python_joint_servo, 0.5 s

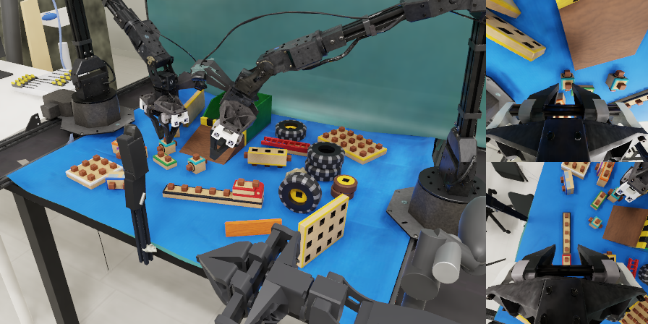R joints 18 6 19 1 35 -1, -139 -31 132, -15 47 -87, 95 32 0, 47. L joints -4 -2 44 0 49 -78, -21 205 44, 0 1 -100, -29 -96 -1, 29. Camera -777 -448 546, 75 42 -51, 49 -87 0
right.servo_j([0.311, 0.106, 0.333, 0.012, 0.616, -0.024])
right.gripper.move(0.047)
left.servo_j([-0.074, -0.039, 0.773, 0.003, 0.848, -1.360])
left.gripper.move(0.029)

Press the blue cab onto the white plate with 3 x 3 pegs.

right.gripper.move(0.048)
left.servo_j([-0.076, -0.111, 0.725, 0.003, 0.967, -1.362])
